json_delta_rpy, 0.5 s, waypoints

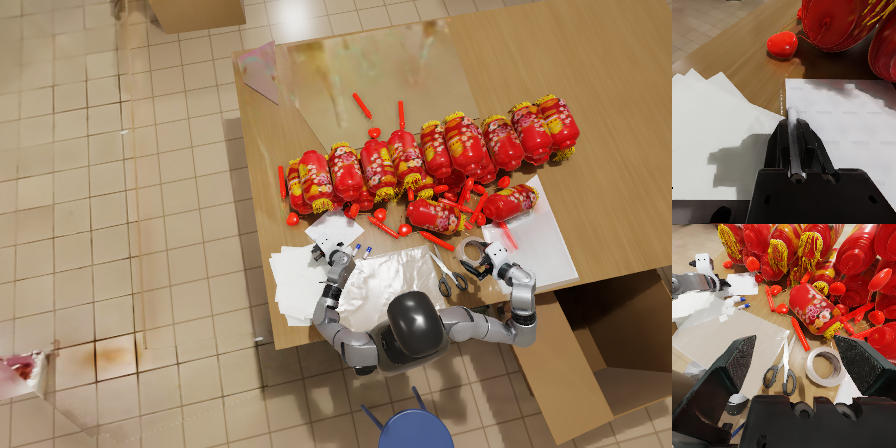R 165 -277 234, 73 32 -60, 37 -93 -4, 82. L 392 148 17, 70 34 -63, 44 -90 0, 8. Camera 46 196 1346, 28 -9 -95, -30 -95 0

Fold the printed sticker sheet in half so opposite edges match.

{"right": {"position": {"x": 0.0, "y": 0.1, "z": 0.0}}, "left": {"position": {"x": 0.0, "y": 0.0, "z": 25.0}, "rotation": {"roll": 0.1, "pitch": 0.2, "yaw": 0.3}, "grip": 0.00}}
